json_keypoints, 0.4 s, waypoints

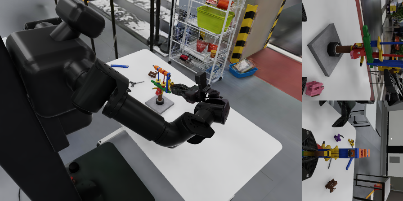R 473 -59 181, -12 96 -26, 99 13 1, 8. L 329 99 72, 81 -48 -34, -50 -86 1, 90. Camera -163 -689 924, 45 57 -69, 79 -61 1
{"right": {"points": [487.1, -173.8, 212.9, 459.2, -60.7, 181.0, 486.5, -57.2, 181.4]}, "left": {"points": [231.6, 156.3, 112.4, 301.4, 51.6, 72.4, 356.8, 146.7, 71.7]}}

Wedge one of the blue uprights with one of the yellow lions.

{"right": {"points": [486.7, -173.0, 213.9, 452.2, -61.1, 180.7, 492.7, -56.0, 181.0]}, "left": {"points": [271.6, 227.3, 137.4, 343.6, 150.6, 73.2, 373.5, 197.9, 74.6]}}
